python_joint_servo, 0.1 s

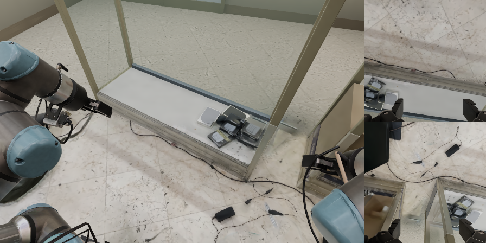R joints 46 -128 110 -95 -71 -41, 368 -335 629, 49 -3 -87, 0 100 -3, 88. L joints 72 -126 112 -103 -82 -16, 375 338 608, 47 -1 -88, 0 100 0, 88. Camera 18 -74 1088, 63 21 -75, 32 -95 0
right.servo_j([0.801, -2.231, 1.913, -1.656, -1.243, -0.713])
right.gripper.move(0.088)
left.servo_j([1.260, -2.197, 1.961, -1.800, -1.431, -0.273])
left.gripper.move(0.088)

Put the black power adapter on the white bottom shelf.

left.servo_j([1.232, -2.147, 1.972, -1.861, -1.431, -0.272])
